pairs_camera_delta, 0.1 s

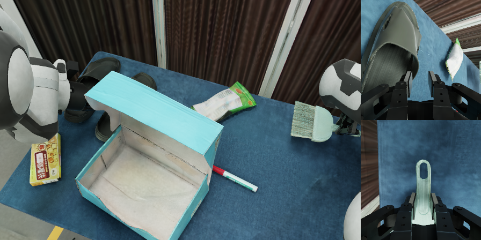R 445 18 900, 1 51 86, -29 82 -49, 20. L -183 -53 938, 75 7 66, 64 -34 -69, 25. Camera 859, 0 -54 -84

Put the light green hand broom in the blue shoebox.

R: position x=-6 y=-20 z=-54 rotation rx=-1.5 ry=-0.5 rz=+0.4 grip=-19 | L: grip=-1
